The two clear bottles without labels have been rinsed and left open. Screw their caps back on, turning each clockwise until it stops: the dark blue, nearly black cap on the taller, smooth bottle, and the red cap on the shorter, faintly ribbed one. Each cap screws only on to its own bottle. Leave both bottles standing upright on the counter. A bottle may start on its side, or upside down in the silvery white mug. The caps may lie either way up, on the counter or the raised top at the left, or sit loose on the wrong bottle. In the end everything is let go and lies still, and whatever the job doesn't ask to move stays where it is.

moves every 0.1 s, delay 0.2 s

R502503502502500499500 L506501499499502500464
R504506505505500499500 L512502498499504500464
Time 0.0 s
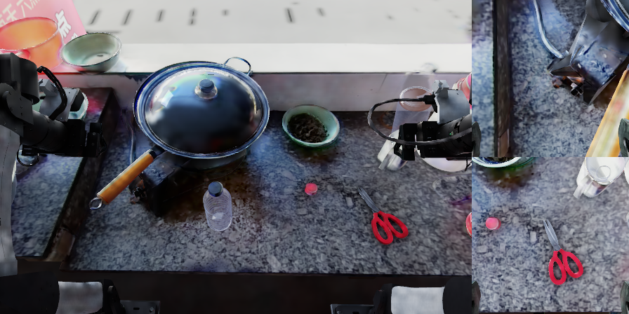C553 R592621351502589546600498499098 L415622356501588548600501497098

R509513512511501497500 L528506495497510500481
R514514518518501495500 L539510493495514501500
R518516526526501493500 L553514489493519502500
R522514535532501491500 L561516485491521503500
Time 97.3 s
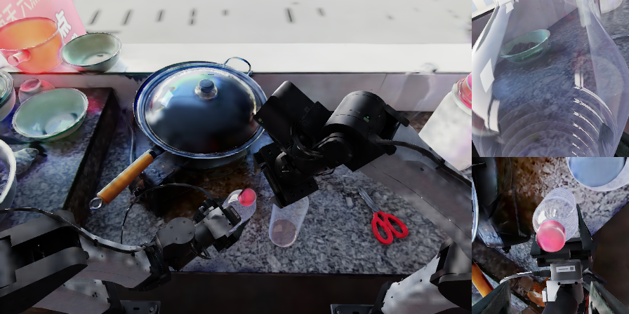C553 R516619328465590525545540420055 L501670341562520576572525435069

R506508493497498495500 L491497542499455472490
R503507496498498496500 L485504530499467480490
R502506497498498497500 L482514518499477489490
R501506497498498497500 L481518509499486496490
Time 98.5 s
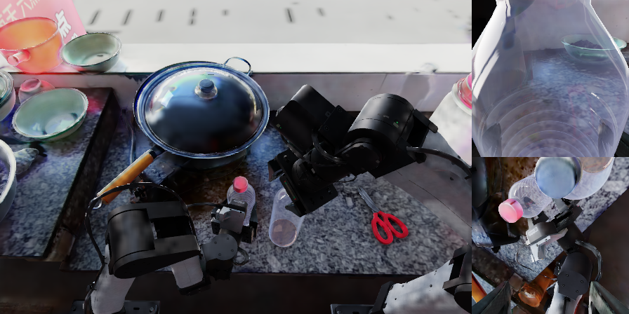C553 R519621326468592522549536421055 L502674352529507596596497471069

L492509502499497504490
L493507501499498504490
L495505501499498503490
L495505501499499503490
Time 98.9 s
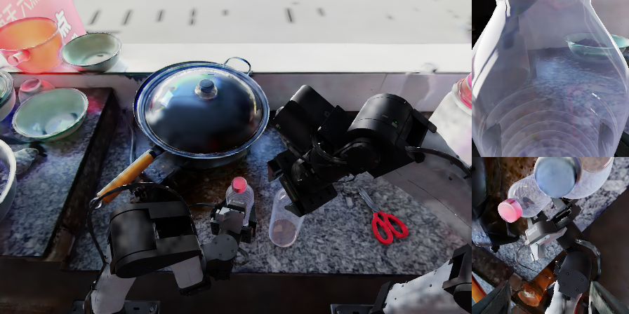C553 R518621326468592522549536421055 L500675352526507596597498474069

L497505500499499503490
L498503500
hold
hold
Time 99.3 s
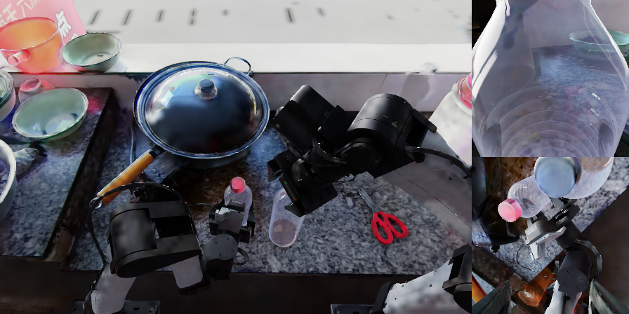C553 R518621326468592522549536421055 L499676353525509597597500475069

hold
hold
L500501500500501500530
L500501500500501500530
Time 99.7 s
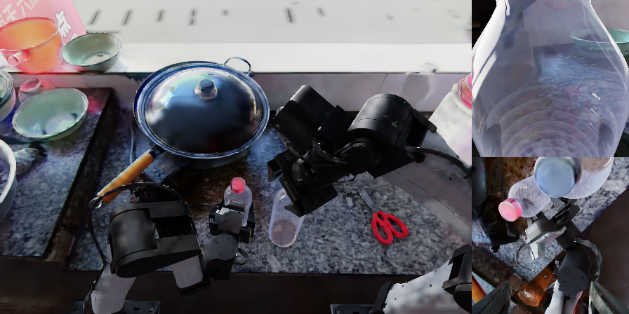C553 R518621326468592522549536421055 L499676353525509597597501475069

L501501500500501500519
hold
L500498497
L499497493500502500500
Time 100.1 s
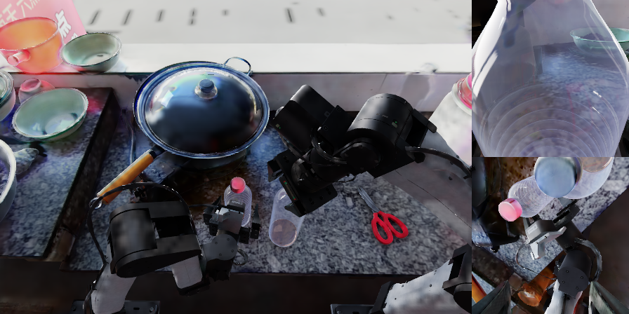C553 R519621326468592522549536421055 L499677352524510596597501475097

L496493485499505500500
L494486478499507499500
L491477469498511497500
L490473463498513497500
L488477463497514498500
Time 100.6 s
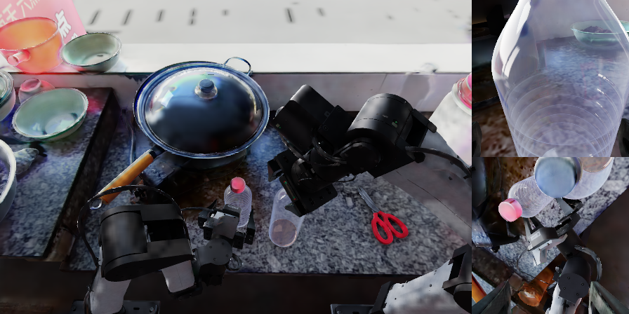C553 R519621326468592522549536421055 L495675347529512595596503471097

L488481466497513499500
L491490475497510501500
L494496481498508502500
L499502489498505503500
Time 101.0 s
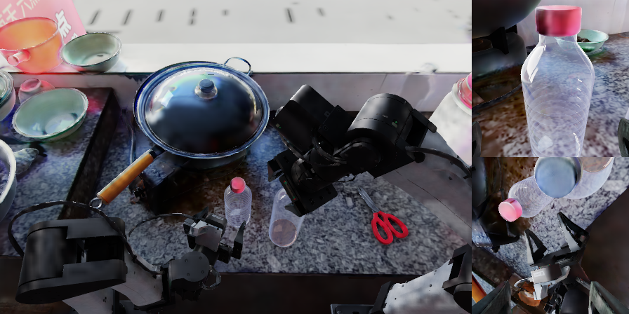C553 R519621326468592522549536421055 L490666336540512591591499459097

L501504494498503503500
L503501496
L504498497
L504496497500502498500
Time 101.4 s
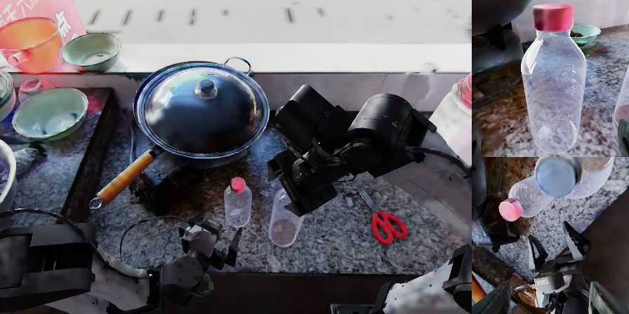C553 R518621326468592522549536421055 L489668334542516589590502457097

L505495497500502497500
L505494498500502497500
L504495499500501497500
L503495500
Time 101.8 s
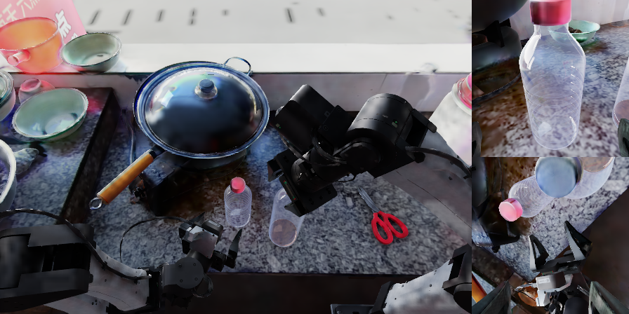C553 R518621326468592522549536421055 L489668333543516589590502456097

L502497500
L502497500
L502498500
L501498500
hold
